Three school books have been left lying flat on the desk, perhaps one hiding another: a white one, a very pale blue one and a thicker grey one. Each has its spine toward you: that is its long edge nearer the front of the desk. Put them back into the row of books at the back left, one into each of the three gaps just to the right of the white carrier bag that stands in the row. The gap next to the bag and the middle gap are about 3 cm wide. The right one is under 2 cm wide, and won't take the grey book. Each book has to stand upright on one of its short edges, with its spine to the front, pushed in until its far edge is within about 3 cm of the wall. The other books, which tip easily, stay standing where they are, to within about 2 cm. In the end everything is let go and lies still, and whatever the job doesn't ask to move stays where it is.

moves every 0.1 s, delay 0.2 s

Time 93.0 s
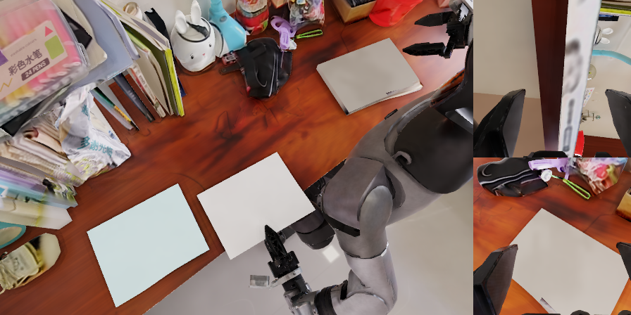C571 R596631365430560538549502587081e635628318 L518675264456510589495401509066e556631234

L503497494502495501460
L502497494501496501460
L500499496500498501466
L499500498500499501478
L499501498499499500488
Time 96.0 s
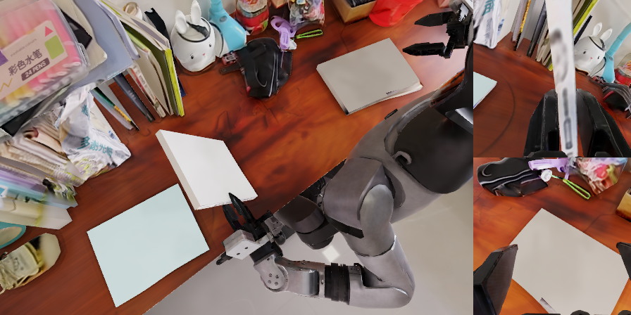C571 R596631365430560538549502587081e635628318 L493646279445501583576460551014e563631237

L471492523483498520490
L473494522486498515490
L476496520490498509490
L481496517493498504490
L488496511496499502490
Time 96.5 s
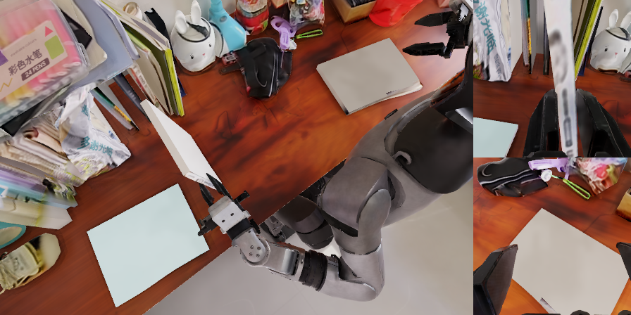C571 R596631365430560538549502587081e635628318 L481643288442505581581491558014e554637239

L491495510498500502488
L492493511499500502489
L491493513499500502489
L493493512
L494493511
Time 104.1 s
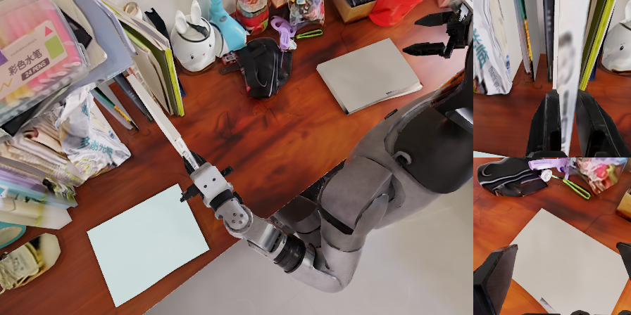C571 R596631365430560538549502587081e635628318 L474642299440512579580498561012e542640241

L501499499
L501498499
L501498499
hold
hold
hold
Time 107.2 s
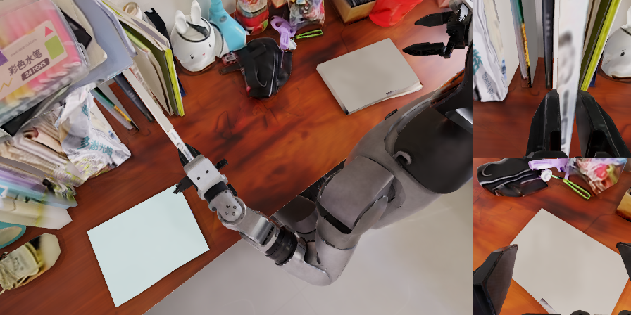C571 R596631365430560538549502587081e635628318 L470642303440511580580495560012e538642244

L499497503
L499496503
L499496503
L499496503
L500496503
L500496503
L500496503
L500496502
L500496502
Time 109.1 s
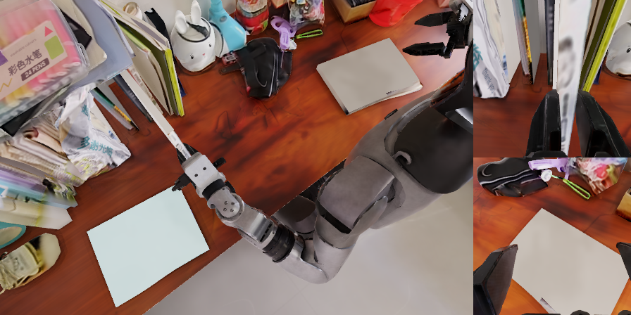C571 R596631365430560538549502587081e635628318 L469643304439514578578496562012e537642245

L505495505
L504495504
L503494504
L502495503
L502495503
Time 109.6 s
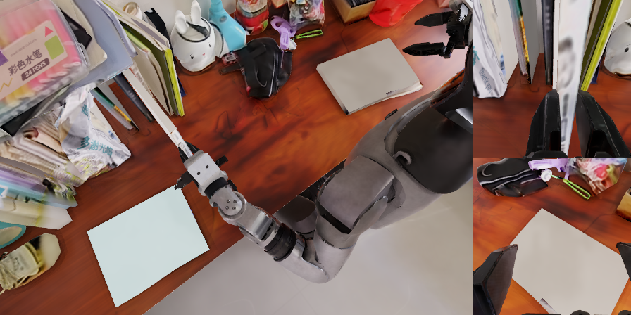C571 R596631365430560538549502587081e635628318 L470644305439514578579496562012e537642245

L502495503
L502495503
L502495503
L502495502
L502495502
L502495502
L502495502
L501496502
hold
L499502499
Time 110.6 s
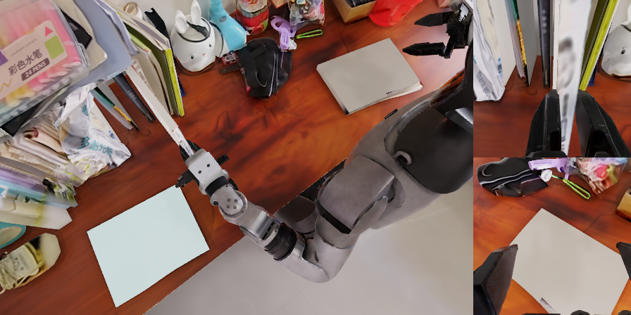C571 R596631365430560538549502587081e635628318 L471643305440513579579496561012e537642245

L499502498
L500502498
L500502498
L500502499
L500502499
L500502499
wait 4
L500500496498500499490
L501500491496500498490
L501499490496500497490
L500496491497500498490
L498497497
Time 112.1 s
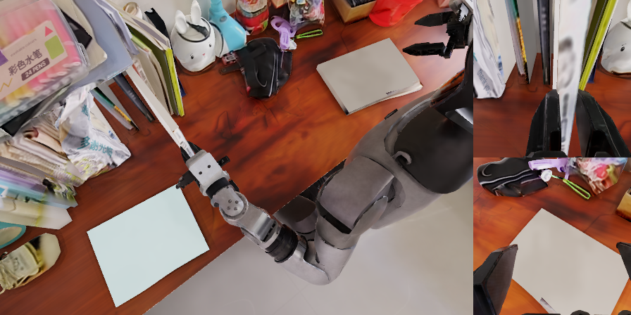C571 R596631365430560538549502587081e635628318 L472643305440514579579496561012e538642244

L496498501
L494499505
L493500506
L493501507
L493502507
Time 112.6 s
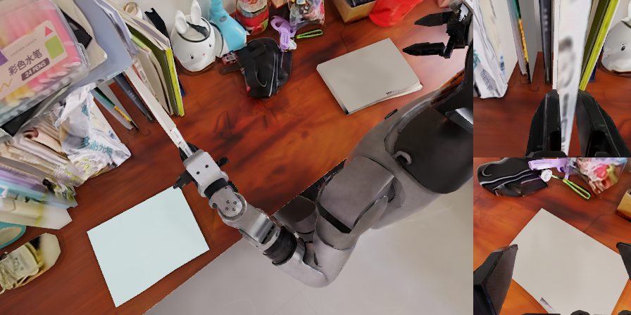C571 R596631365430560538549502587081e635628318 L471641304441517579580497560012e536641244

L493501507
L493501506
L495502505
L495501505
L494501506
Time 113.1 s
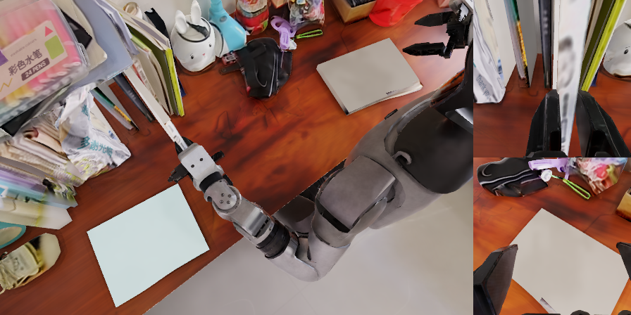C571 R596631365430560538549502587081e635628318 L469641307441517579580496561012e533642246

L494501505
L496501503
L498501501
hold
hold
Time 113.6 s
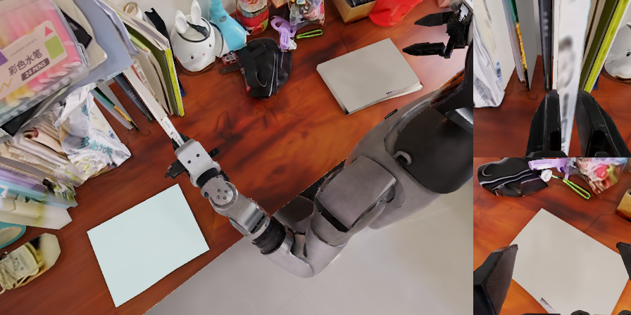C571 R596631365430560538549502587081e635628318 L467641309441517579579496561012e531642247

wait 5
L500500498
L500498497501500500490
L499498497
L498498497
L496499500
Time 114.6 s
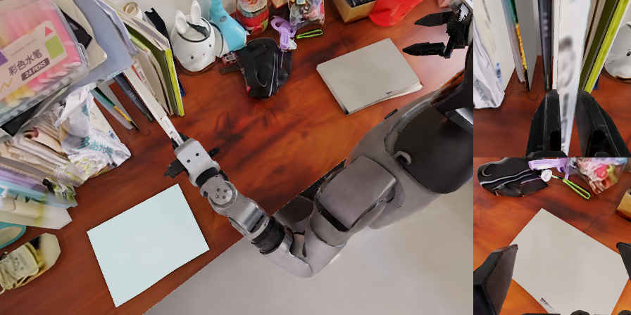C571 R596631365430560538549502587081e635628318 L467641309441517579580497560012e530642248

L495500503502499501490
L493500505
L494500507
L496499506
L496499506
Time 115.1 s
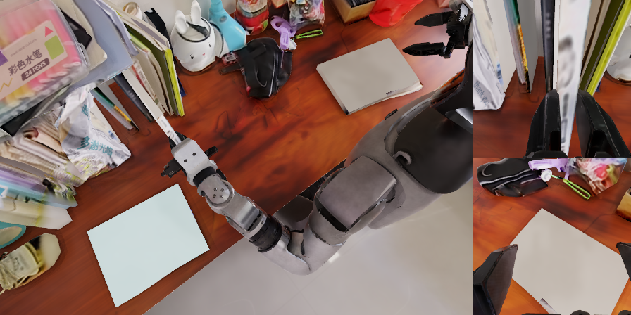C571 R596631365430560538549502587081e635628318 L465642310441516579579496561012e530642249

L496499506
L495499507
L497499505
L498499503
hold
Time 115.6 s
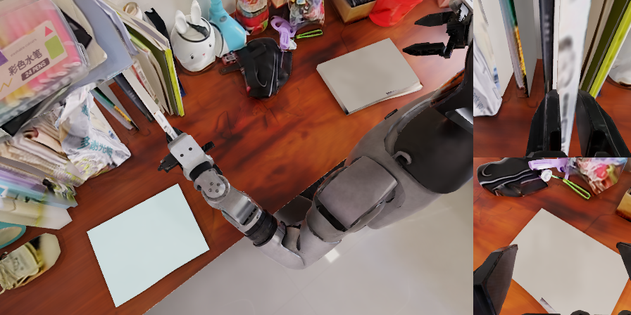C571 R596631365430560538549502587081e635628318 L463642313441515579579496561012e527643251

hold
hold
hold
L493503511503500503490
L485507521505500504490
L479509528505500504490
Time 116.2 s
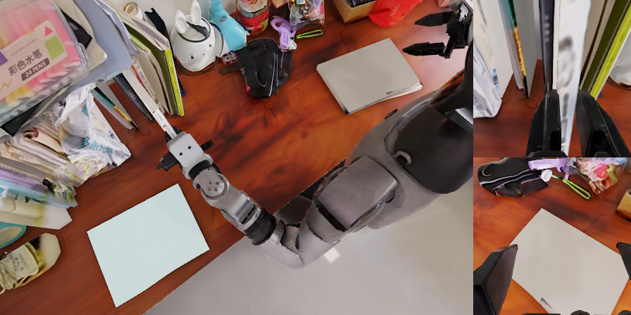C571 R596631365430560538549502587081e635628318 L463642313441515579579496561012e526643253

L479509530504501503490
L481508529502501502490
L485509525501501501490
L488510521
L494509513
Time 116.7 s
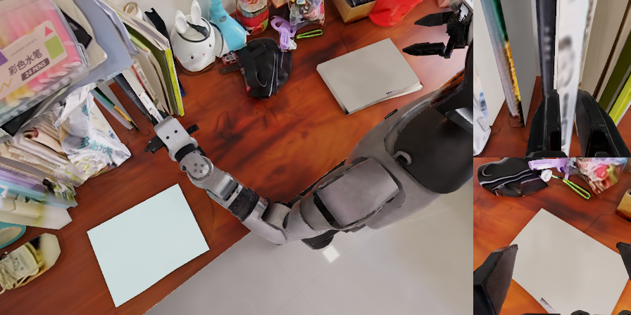C571 R596631365430560538549502587081e635628318 L454643324439506579579496561012e521643263

L496510511
L497510510499501498490
L496510512
L497510510498501497490
L498511510498501497490
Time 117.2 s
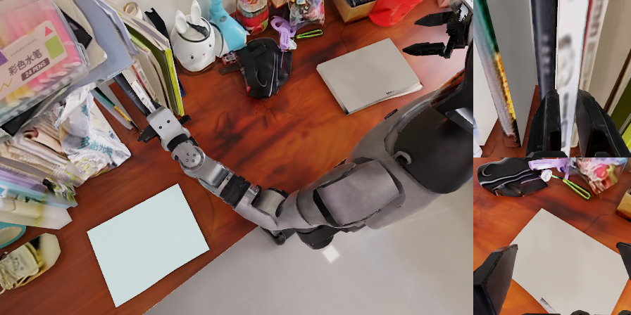C571 R596631365430560538549502587081e635628318 L449643330439503579579497561012e517642269

L498511509498501497490
L498511509498501497490
L499511509498501497490
L501511506497501497490
L503511504497501497490
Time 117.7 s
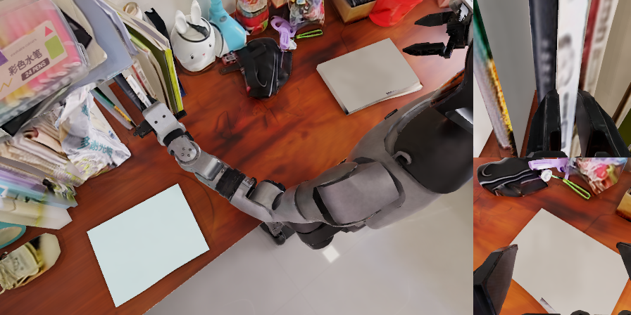C571 R596631365430560538549502587081e635628318 L446643333439501579579497561012e515640273

L504511503497501497490
L504511503497501497490
L504511503497502497490
L504511503497502497490
L503511503497501497490
L503510502498501497490
L503509502498501497490
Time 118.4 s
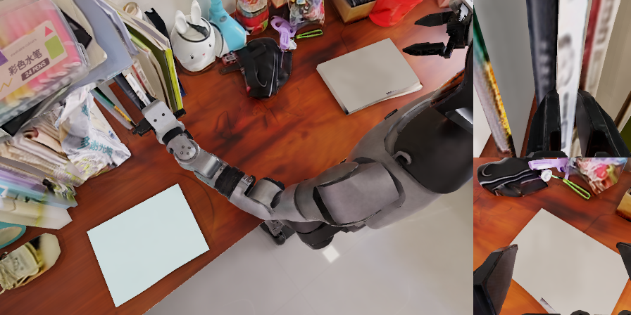C571 R596631365430560538549502587081e635628318 L446643334439501579579497561012e514640274

L503508502498501497490
L503508502498501497490
L502508501498501497490
L502508501
L503508501
L503508501
L503508501
L502508501
L502508501
L502505500499501498514
L501502499499501498505
L502501497
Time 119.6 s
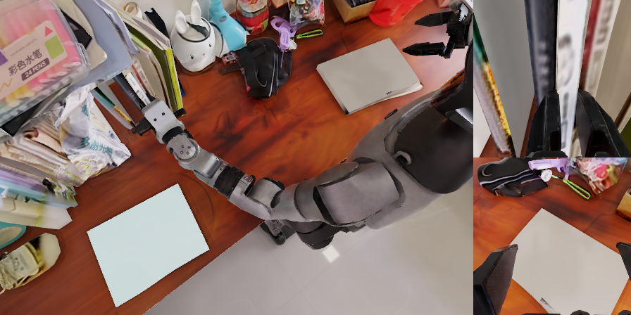C571 R596631365430560538549502587081e635628318 L446643334439502579579497561013e514640274

L500488496503499502500
L504487490503499503500
L508488484503499503500
L510487473503497501500
L509485466502495499500
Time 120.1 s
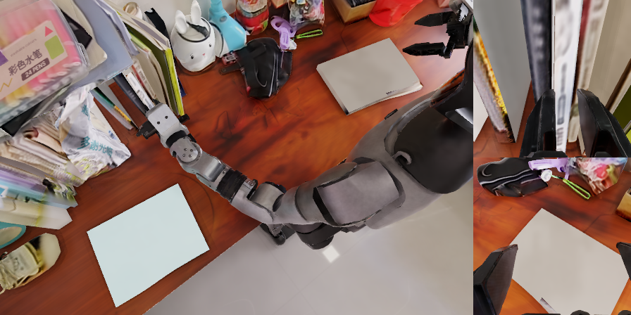C571 R596631365430560538549502587081e635628318 L449648332441510580580497560017e516641271

L507484463501494498500
L499487462499492496500
L491489460497490494500
L488490467497491495500
L485495467496490493500
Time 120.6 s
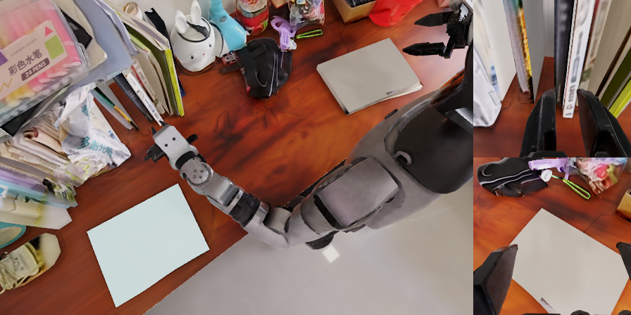C571 R596631365430560538549502587081e635628318 L453649317437518575576495565017e521643260

L481499465494488492500
L484497471496490494500
L482500471495489494500
L479502469494488493500
L481500474495490495500
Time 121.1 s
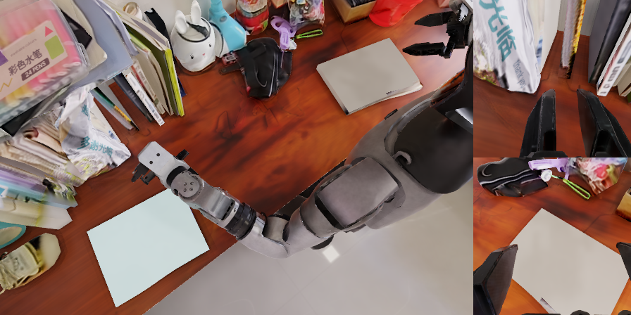C571 R596631365430560538549502587081e635628318 L448652305431535563565493575017e519640256

L480503474495489493500
L477506472494488492500
L480502476496490494500
L481505476496490494500
L481504478495490495500
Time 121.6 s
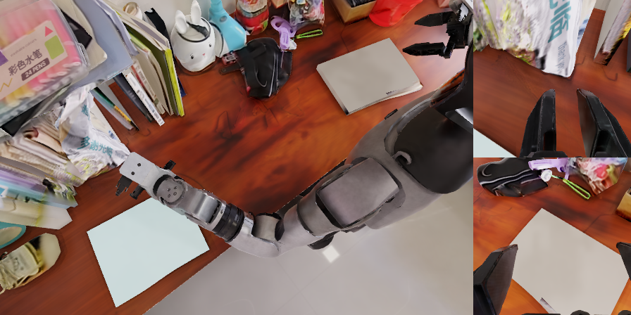C571 R596631365430560538549502587081e635628318 L441656295429551549554494584017e514637256

L478503477495490495500
L485502483496493498500
L487502486497494498500
L488500489498495499500
L486498489498495499500
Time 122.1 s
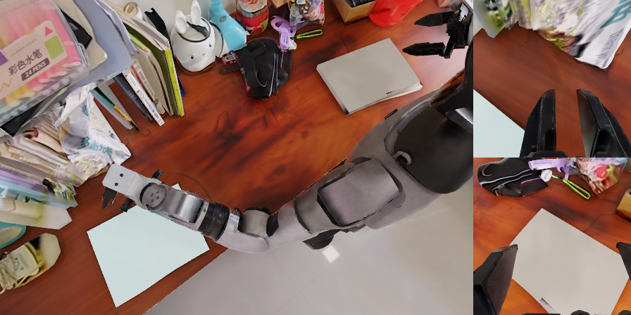C571 R596631365430560538549502587081e635628318 L436661287431562537544495590017e509633258

L488498489498496500500
L488496491498496501500
L489495492499496501500
L488494493499496501500
L488495492499497501500
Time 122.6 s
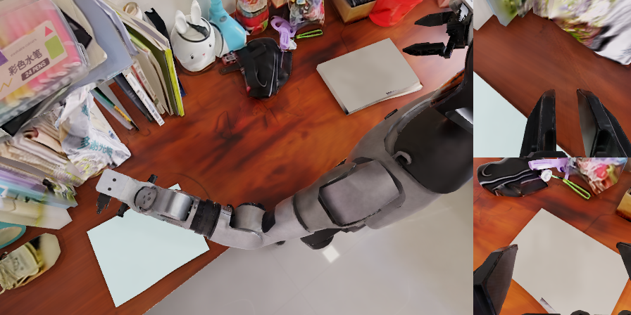C571 R596631365430560538549502587081e635628318 L434664284433567530539497592017e506630260

L489494493499497502500
L491493495500498503500
L493491498501499504500
L493489499501499504500
L493488499501499505500
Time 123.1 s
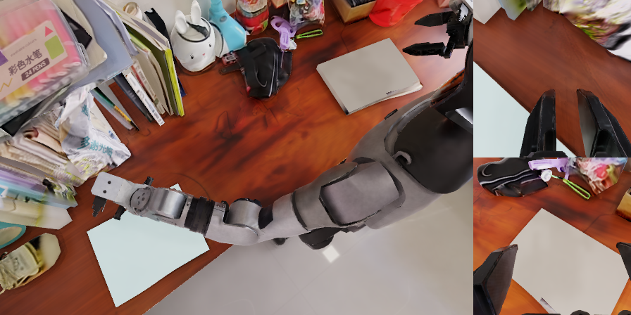C571 R596631365430560538549502587081e635628318 L432666282434571527536498593017e504628261

L493489499501499505500
L494490500501500504500
L496495499
L498497500
hold
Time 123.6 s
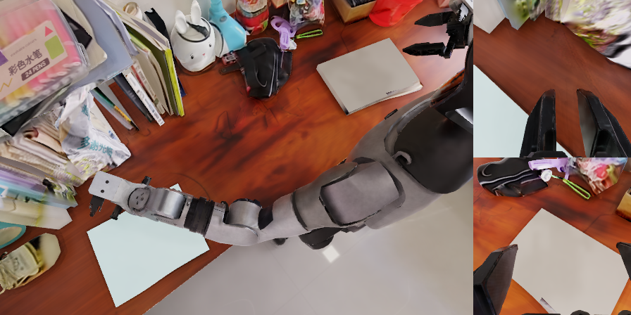C571 R596631365430560538549502587081e635628318 L431664282432568527536499593017e504628261

hold
hold
hold
L499510501500500500540
L498521502500500500540
L499528502500500500537
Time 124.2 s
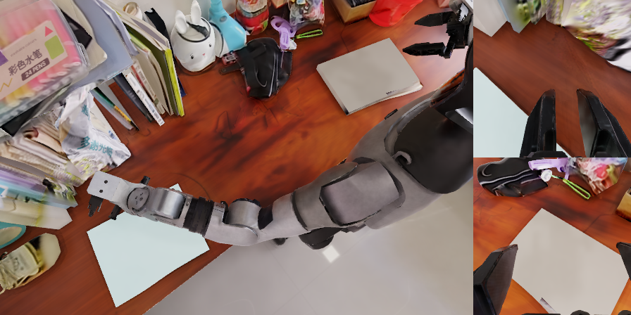C571 R596631365430560538549502587081e635628318 L430663281431568527535499594023e504628261

L502532502499501499517
L502525501499501499506
L502519500
L503516499
L505515499
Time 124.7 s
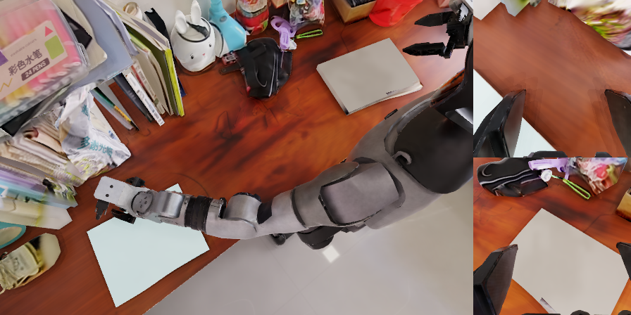C571 R596631365430560538549502587081e635628318 L429672281431567527534498594065e504629264

L508513498
L512512496498501497500
L520512494498501494500
L525511493498500492500
L529511493498499491500
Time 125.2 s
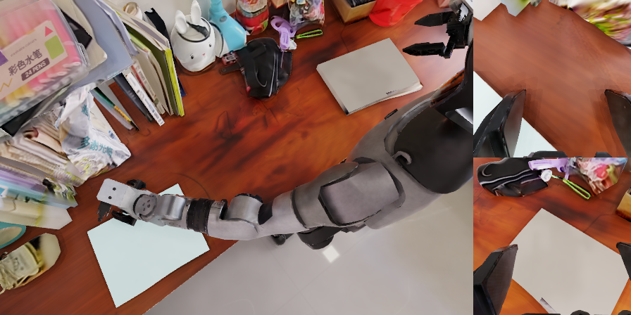C571 R596631365430560538549502587081e635628318 L429673281429564528536500593065e504629264

L531511494498499490500
L531512494498500490500
L531513493498500490500
L532513492498500490500
L533513492498499489500
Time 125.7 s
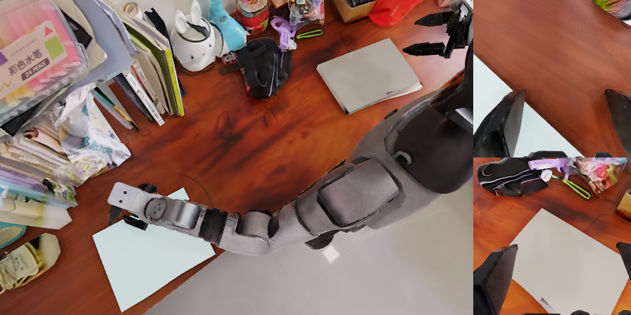C571 R596631365430560538549502587081e635628318 L437672278432569526536500593065e510634257

L533514491497499489500
L533514491497500489500
L533514490497500489500
L533514490498500489500
L530514492498499490500
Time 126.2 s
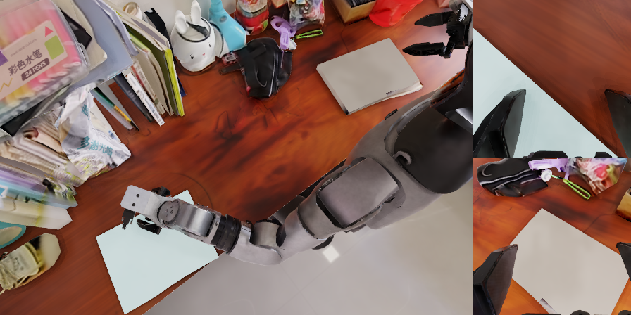C571 R596631365430560538549502587081e635628318 L446672275437574524536501593065e515636252

L527513492498499490500
L522513494498500491500
L519513494499500492500
L511497497500497496500
L504480500501493500500
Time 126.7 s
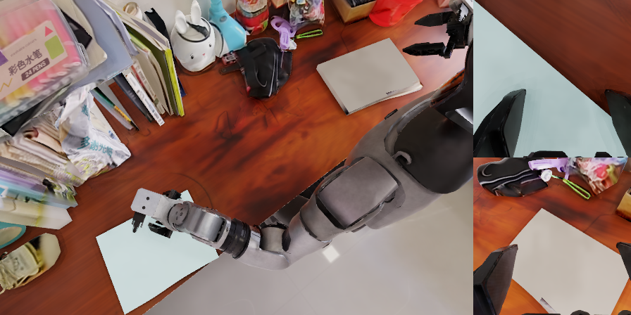C571 R596631365430560538549502587081e635628318 L453672273441577522535500593066e518638251

L497476487501488502500
L491478473501483504500e497498501
L491489461500480502500
L490490461500480503500
L489495460500480503500
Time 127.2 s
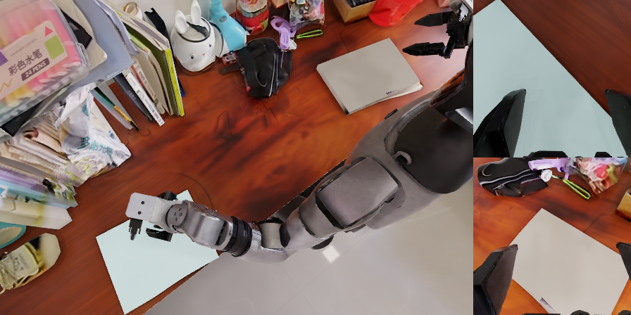C571 R596631365430560538549502587081e635628318 L452665268436576514521500598066e517638253

L489495460499480503500
L488497459499479503500
L488499458499479503500
L489501460499480503500
L491502465498483503500
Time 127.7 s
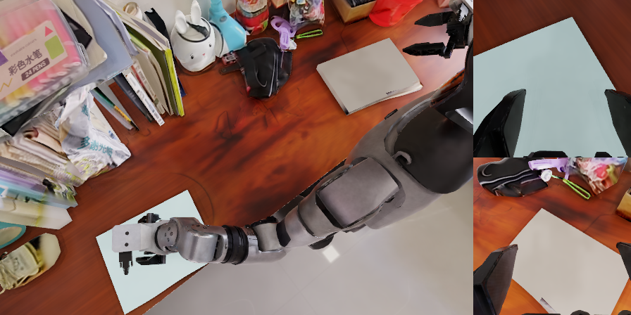C571 R596631365430560538549502587081e635628318 L446661253431572495492499600066e515637253

L493502472498486502500e498496496
L497502481498492501500
L497502486499494501500
L498504489500495501500
L497503487499494501500
